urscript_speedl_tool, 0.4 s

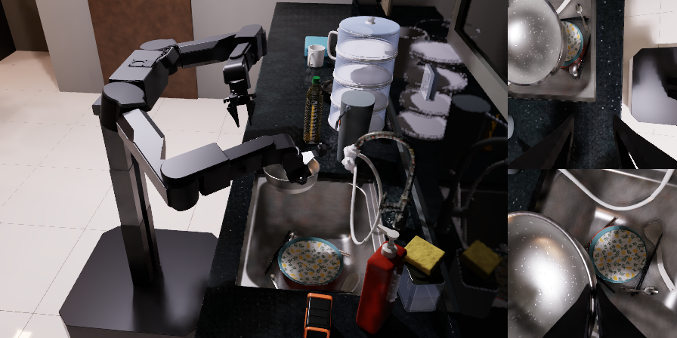R 149 811 1121, 37 88 30, 28 20 -94, 6. L -32 730 1339, 17 91 -37, -97 22 10, 40. Camera 932, 0 56 83, 100 0 0

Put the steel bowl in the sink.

speedl(in_tool([-0.036, 0.192, 0.100, -0.28, 0.13, 0.64]), a=5) # right
rq_move(255) # right
speedl(in_tool([-0.004, -0.001, 0.001, -0.01, -0.01, 0.00]), a=5) # left
rq_move(153) # left
